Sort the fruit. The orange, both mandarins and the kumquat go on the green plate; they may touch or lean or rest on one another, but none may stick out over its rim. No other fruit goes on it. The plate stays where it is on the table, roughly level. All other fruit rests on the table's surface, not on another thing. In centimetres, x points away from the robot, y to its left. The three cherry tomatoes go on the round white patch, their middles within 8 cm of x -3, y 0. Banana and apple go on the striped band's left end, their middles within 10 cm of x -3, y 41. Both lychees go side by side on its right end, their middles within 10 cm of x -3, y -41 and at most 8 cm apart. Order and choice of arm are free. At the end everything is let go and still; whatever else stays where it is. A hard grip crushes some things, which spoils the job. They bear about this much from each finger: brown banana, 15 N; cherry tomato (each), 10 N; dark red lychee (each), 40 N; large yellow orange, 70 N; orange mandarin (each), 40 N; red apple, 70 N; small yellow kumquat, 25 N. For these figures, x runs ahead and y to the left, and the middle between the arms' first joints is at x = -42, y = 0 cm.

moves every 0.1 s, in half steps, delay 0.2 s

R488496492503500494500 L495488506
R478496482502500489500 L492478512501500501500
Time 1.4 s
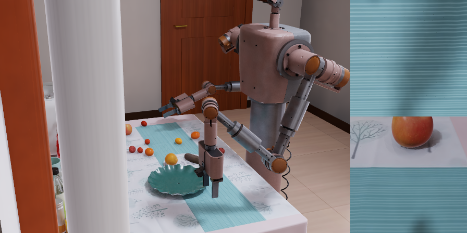C521 R483699790411535471469498595078e623675848 L534701590502600501469500595078e594679602

R458480466504500484500 L482454522
R445472454505500480500 L476436532502500504500
R430448440504500479500 L465414541503500506500
R424438432505500477500 L462404547503500506500
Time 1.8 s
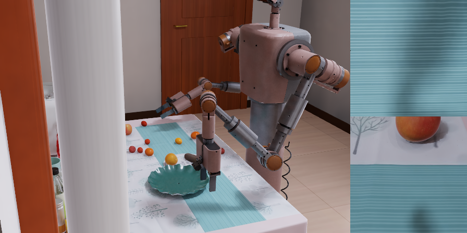C521 R479698786415546473468497595078e613682841 L531694593501600502469499595078e588676603

R432418429506500476500e286548363 L459398549503500506500e427442511
R441408428508500471500e270514359 L459398549503500506500e431436507
R455394434506500470500 L461398548502502507500
R467388436508498471500 L462398549503502508500
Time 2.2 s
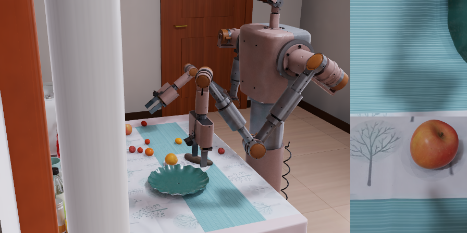C521 R466687775426563478469498595078e577693819 L523674603497600503468496595078e574665607

R481382444508498471500 L464398551504502507500
R493380449509498470500 L465398552503500506500e446420507
R504378457509498470500 L465398552503500506500e450416500
R513378463508498471500 L468398549502504507500
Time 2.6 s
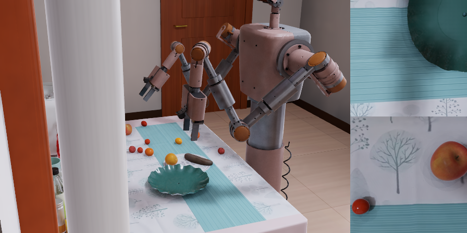C521 R461666764442580482469499595078e534681795 L515653613492599505469492595078e561650612

R519386471508500474500e389364451 L470402546
R523394475508500474500e414370460 L472406548503500506500
R522412482509498476500 L476422540503500506500e476428497
R519426485506498479500 L480436533e485438481
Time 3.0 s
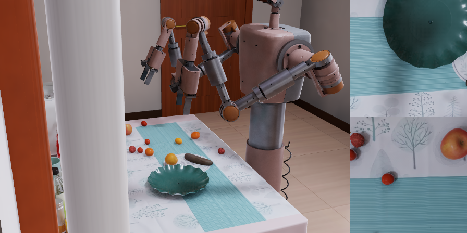C521 R465644758461591487469500595078e508656782 L508632623487599506470490595078e552633615

R515448490505500483500 L488458519501502501500
R511464494505500486500 L492472512
R506482497503498491500 L497490506
R510494493498502493500e524492451 Le502498483
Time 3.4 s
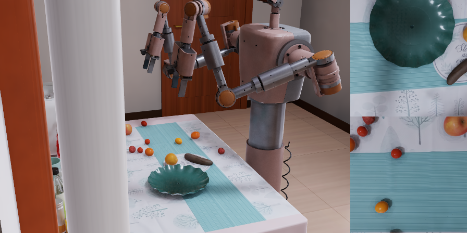C521 R468631755473596491468500595078e501640775 L505620629485599508470488595078e548621615

R505498494e504498493 Le504502481
Re495500509 L501504499
L501504499
L501504499
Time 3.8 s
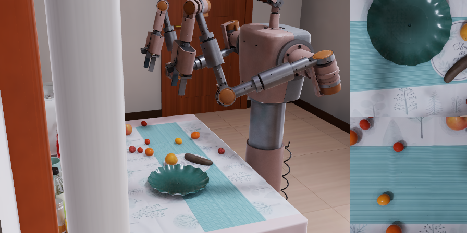C521 R470630754476597491468501595078e505637765 L505619630485599508470488595078e548620614

Re493500510
Re492502514
Re491502516
Re492502514
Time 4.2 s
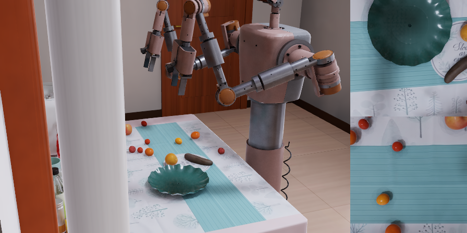C521 R470630755477597492468501595078e506637765 L505619630485599508470488595078e548620614

Re491502516
R494518492501504499492
R487536482501506499492
R479572464500506497484
R473600450501508496484
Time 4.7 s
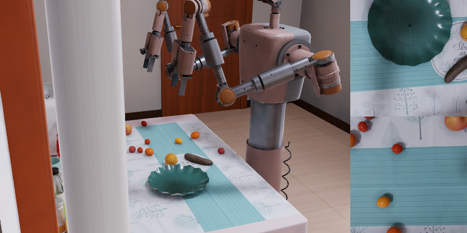C521 R468632754476597492470500595073e507639763 L505619630485599508470488595078e548620613

R470622442503510494487
R465630437501510496492e548566504
R467634436500510494500e536560517
R465634440503510494500
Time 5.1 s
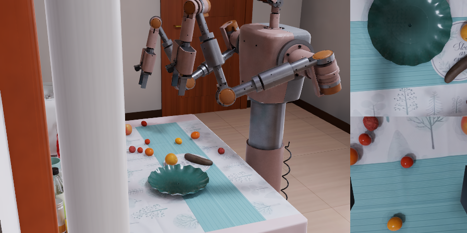C521 R462652743477597494478501598054e518649759 L505619630485599508470488595078e548620613

R465632440503510494500
R467630439503510494500e515526511
R471614446501510496500e498516520
R473598458501508496500
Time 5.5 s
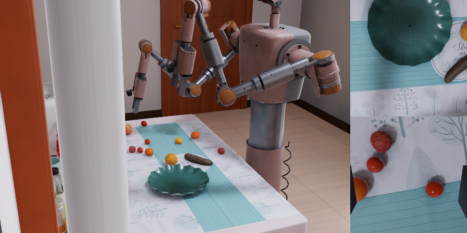C521 R454678731480598497487501599052e524658760 L505619630485599508470488595078e548620613

R481568471501506496500
R489546479501506496500
R494522489e484500518
R498506496e485502519
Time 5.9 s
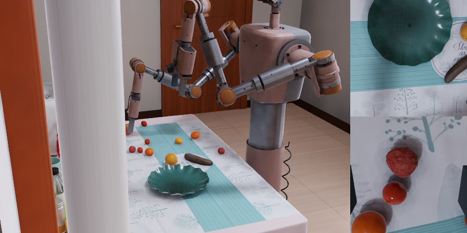C521 R449696723483598499493500600052e524660762 L505619630485599508470488595078e548620613

hold
hold
hold
hold
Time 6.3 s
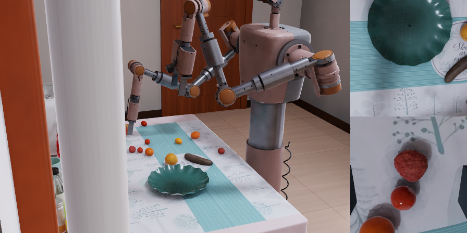C521 R449698721483599498494501600052e523660764 L505619630485599508470488595078e548620613

R501518501
R504534501
R507558501
R509574503e505532535
R509574503e500530541
R502568507
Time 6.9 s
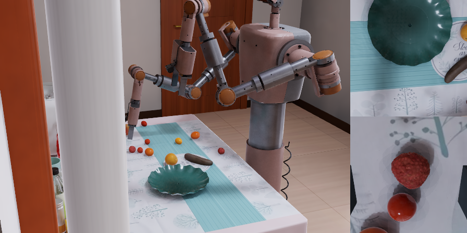C521 R449705721483598498495501600052e525663765 L505619630485599508470488595078e548620613

R502554504
R503546500
R501532501500500500495e494508521
R501524501500500500495e488506524
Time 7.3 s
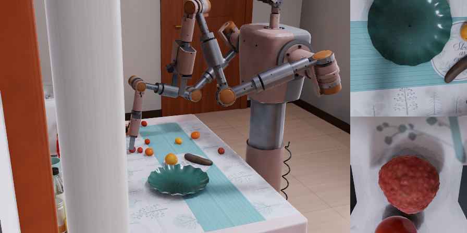C521 R450718721483598498494501600052e525667771 L505619630485599508470488595078e548620613

R499514504501498501492
R499506501501498501492
R500502500500500500492
R500502500500500500492
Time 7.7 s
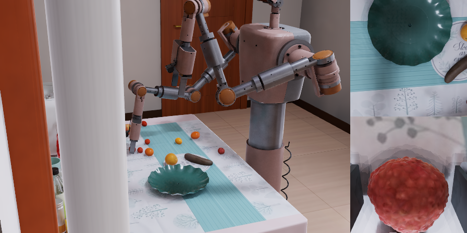C521 R450722722483598498494501600044e524668774 L505619630485599508470488595078e548620613

R500502500500500500492e485498516
R500502500500500500492e482498519
R499484504503500500492
R500466500500500500492
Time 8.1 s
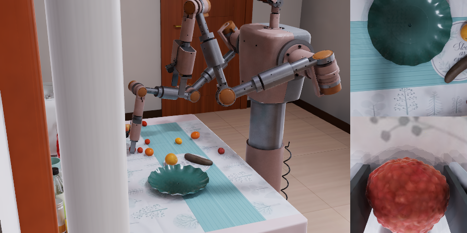C521 R450723721483598498494501600033e523668775 L505619630485599508470488595078e548620613

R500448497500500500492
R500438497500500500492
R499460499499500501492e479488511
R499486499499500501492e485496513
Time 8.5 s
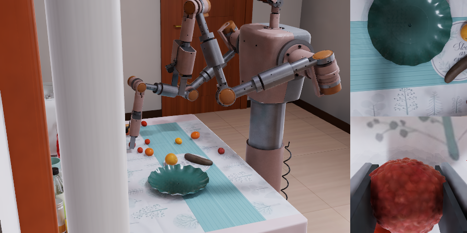C521 R450716723483599500494499600025e521667775 L505619630485599508470488595078e548620613

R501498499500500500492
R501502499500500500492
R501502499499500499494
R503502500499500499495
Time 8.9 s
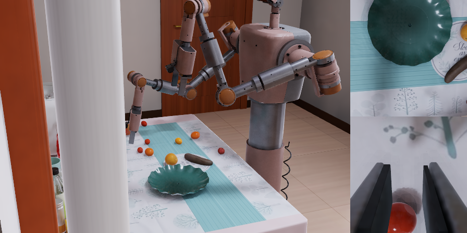C521 R450711721482598498493500600014e519665776 L505619630485599508470488595078e548620613

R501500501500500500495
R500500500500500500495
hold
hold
